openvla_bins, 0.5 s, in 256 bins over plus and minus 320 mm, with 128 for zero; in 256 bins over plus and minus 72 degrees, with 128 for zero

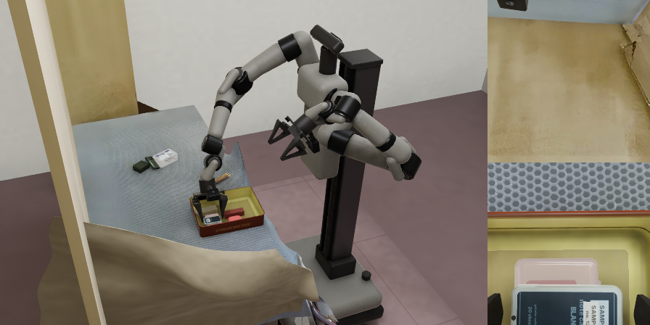R -110 190 1831, 13 99 9, -96 15 -23, 68. L 104 -42 1612, -74 66 13, 36 56 -75, 89. Camera 1233, 0 -83 -56

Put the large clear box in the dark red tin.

127 112 122 128 128 128 202 128 128 128 128 128 128 253
